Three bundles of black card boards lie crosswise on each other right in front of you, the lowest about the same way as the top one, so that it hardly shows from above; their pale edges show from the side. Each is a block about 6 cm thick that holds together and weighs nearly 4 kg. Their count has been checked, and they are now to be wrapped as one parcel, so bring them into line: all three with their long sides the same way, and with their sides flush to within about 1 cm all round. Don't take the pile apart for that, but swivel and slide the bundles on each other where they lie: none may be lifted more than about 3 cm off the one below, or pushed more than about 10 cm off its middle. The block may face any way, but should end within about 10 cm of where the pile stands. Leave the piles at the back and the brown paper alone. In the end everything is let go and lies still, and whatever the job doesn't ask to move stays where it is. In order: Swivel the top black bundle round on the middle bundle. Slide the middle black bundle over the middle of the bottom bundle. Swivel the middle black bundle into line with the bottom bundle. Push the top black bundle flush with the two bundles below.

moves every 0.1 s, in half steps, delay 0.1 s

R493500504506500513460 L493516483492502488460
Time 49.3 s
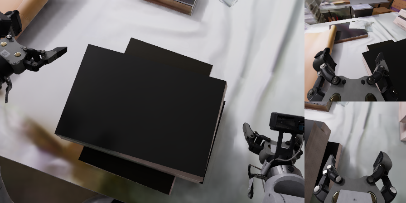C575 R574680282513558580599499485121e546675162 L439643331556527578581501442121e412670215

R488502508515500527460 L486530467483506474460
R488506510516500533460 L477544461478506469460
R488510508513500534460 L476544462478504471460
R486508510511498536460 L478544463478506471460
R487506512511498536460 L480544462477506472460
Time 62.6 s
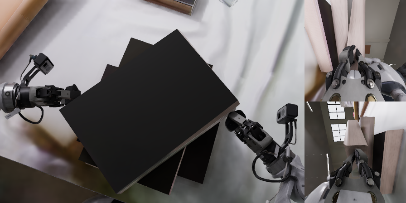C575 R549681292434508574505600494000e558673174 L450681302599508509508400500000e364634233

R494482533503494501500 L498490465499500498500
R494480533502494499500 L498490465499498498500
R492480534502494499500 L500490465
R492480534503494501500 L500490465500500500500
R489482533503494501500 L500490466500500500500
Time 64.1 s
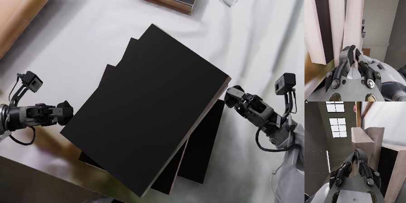C575 R547677302427508568507600495000e564669186 L447678294598510517510401502000e357622228

R486512448497498499500e508506445 L514504552503492501500e517544501
R473514441496496495500 L528514556499490504500
R465516433495496497500 L533510567501488504500
R479510458 L522504545501492502500
R478512457497498499500 L522506543501492502500
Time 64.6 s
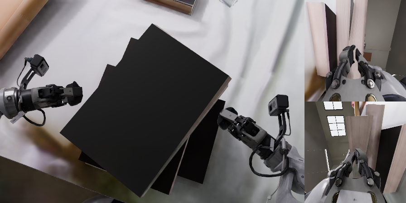C575 R541679289426511566508599493000e564671172 L452680307596513524513401503000e362633230

R473512448497496497500 L525514555499492504500
R467518433497496497500 L533512567499490503500
R481512458 L522504545501494502500
R482514455497496497500 L522506543501494502500
R478512444497496497500 L524514557499494504500
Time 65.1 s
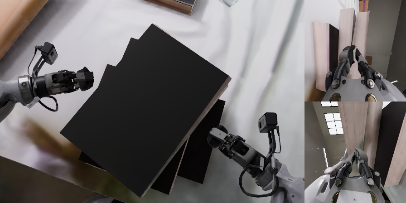C575 R535682278424513564510599492000e561671161 L458684319594517530517402505000e369640235

R471516432497494497500 L531512568499494503500
R481512453 L520504544e533526519
R482512455497496499500 L520506544501496502500e536526520
R478512444499494498500 L524514557499494503500
R472516429497492497500 L531512568499492503500
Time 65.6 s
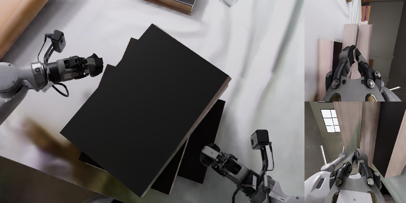C575 R529684264422515560512599491000e559669150 L464688333592520534519402507000e379647242

R483512453 L522506543
R480516456 L523510541
R474524449499496496500 L527524552499496503500
R470528442497496497500 L534524556499494503500
R481518460 L524512538
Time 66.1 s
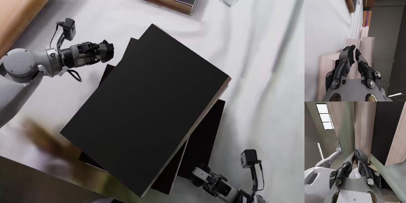C575 R523689252420518557515598490000e557666140 L471692345590523537521403509000e390650250

R482522476497504499500 L521516527
R482526489497508499500 L520520523501498502500
R477526488498508501500 L521520521
R481522491500508500500 L518514517500498500500
R483518493500506500500 L514514512
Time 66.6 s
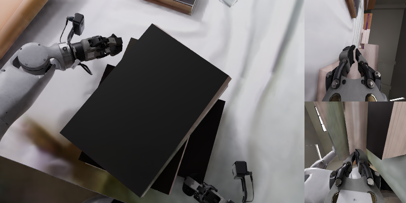C575 R519695248424520561516598488000e552664135 L475697351589523539522403509000e399650256

R487512493 L511510509
R490510495498504501500 L509508508500498500500
R491512497 L509508508
R488510495498504501500 L509510508
R490510495 L509508508
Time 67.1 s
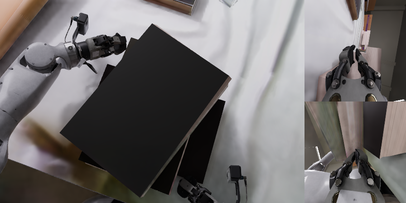C575 R516698247426520564516598487000e549664132 L477699353589523540521403510000e404650258

R492508494 L506504506
R497504499 L503502503
hold
hold
hold
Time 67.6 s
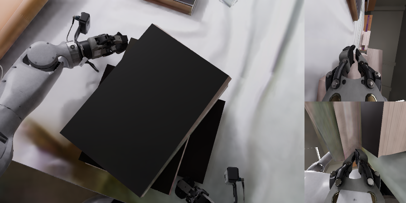C575 R516699246426520564515598487000e548663132 L478700354588523540521403510000e406650259

R489500504 L511500495
R480500508 L522500491
R480496508 L520498492
R487492506 L515498493
R482486501503500503500 L514492498
R477480499506498505500 L522486495501502497500
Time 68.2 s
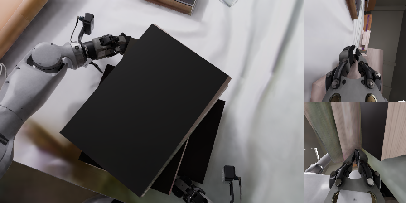C575 R514700247427522565516598486000e547664132 L481699353588524541522403510000e406651259

R472476496506496505500 L527482494503506495500
R467474494506494505500 L536480493503506495500
R464474492504494505500 L539480492503506495500
R466476492504494505500 L541480490501508496500
R469476493504496505500 L540480488501508496500
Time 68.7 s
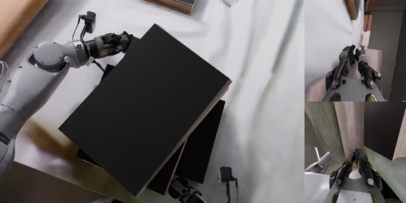C575 R510698246426521564516598487000e546663131 L484698354588523540521403509000e407651259

R470478492503496503500 L540480488501506497500
R471478494503496503500 L540482488501506497500
R473480494503496503500 L540482488501508496500
R473480494504496505500 L540482488501508496500
R473480494504496505500 L540480488501506496500
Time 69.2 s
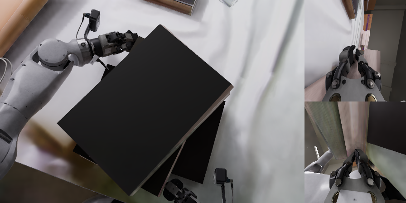C575 R507696245425520563516598487000e545662130 L487696354589524540522403509000e408650260

R473480494503496503500 L540480486501506496500
R473480494503496503500 L541480485503508495500
R475480493503496503500 L541482485503508495500
R473478494503496503500 L541480485501508496500
R475480495503496503500 L541482485501506497500
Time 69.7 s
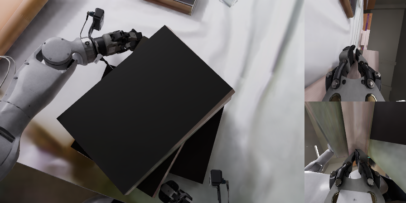C575 R504694244424520562516598488000e544662129 L490695354589523539522403509000e409650260

R475480495503496503500 L541480485501506497500
R475480495503496503500 L541480483501508496500
R475480495503496503500 L541480483501508496500
R474480496503496503500 L543480485501508496500
R475480495503496503500 L541480485501508496500
